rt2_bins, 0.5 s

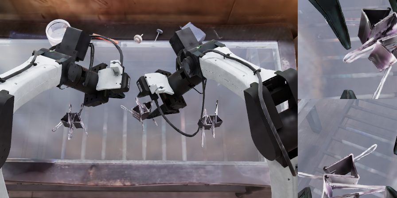R 317 0 52, -30 73 -61, 92 39 1, 62. L 347 72 50, -2 -69 -72, -100 5 -1, 0. Camera -6 1 877, 38 -1 -92, 0 -100 1

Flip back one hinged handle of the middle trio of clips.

0 127 128 127 126 130 128 95 124 128 125 128 128 129 255
